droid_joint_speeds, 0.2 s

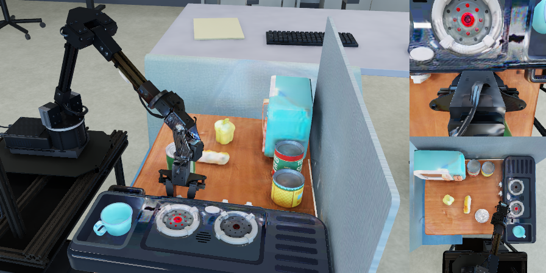R joints -24 28 7 -9 55 73, 327 -171 31, -5 -13 -99, -100 5 4, 28. Camera 462 -796 598, -11 83 -55, 99 13 -1

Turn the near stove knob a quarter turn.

[-0.17, -0.31, 0.55, 0.40, -0.85, -0.33, 0.55]
